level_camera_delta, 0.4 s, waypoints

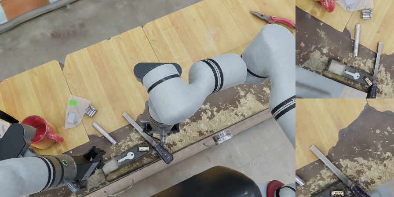R 33 755 145, 1 100 0, 100 -1 1, 38. L -112 691 56, 32 94 15, 57 -32 76, 0. Camera 911, 0 95 30, 100 0 0

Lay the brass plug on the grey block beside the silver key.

done
